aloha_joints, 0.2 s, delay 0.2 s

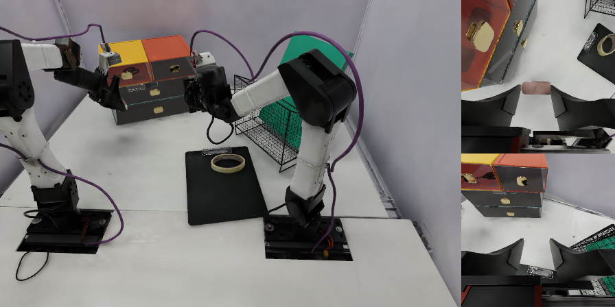R joints 47 90 50 26 26 3, 363 -16 179, 91 34 -22, 36 -93 6, 62. L joints 8 90 69 -37 42 40, 371 266 151, 49 -60 -63, -73 -68 9, 66. Camera -437 -137 637, 76 3 -65, 4 -100 0
[0.138, 1.571, 1.202, -0.647, 0.736, 0.705, 0.73, 0.826, 1.578, 0.872, 0.455, 0.461, 0.049, 0.69]

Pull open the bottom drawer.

[0.140, 1.559, 1.209, -0.646, 0.722, 0.698, 0.28, 0.863, 1.803, 1.060, 0.514, 0.503, 0.083, 0.67]
